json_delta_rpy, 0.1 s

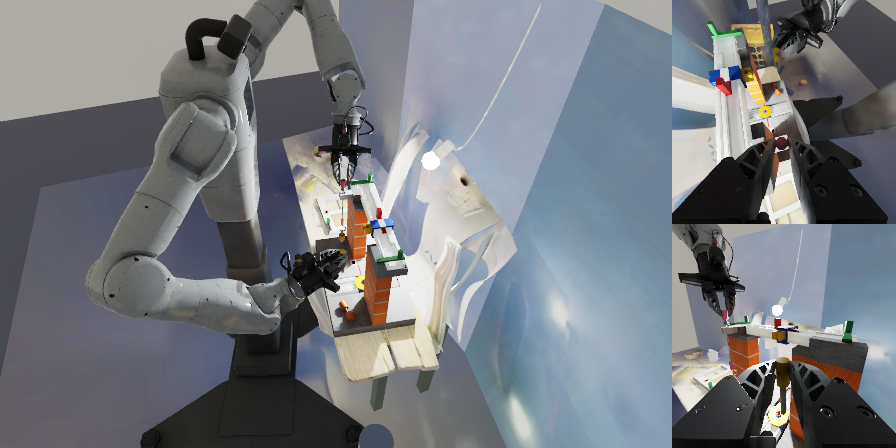R 280 -163 253, 71 70 -3, 70 -71 -1, 16. L 287 71 315, -5 -51 -86, -100 7 1, 14. Camera 272 -894 1058, -1 73 -69, 100 1 0

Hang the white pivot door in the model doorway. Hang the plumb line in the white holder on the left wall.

{"right": {"grip": 0.00}, "left": {"position": {"x": -0.7, "y": -0.3, "z": -2.5}, "grip": 0.00}}
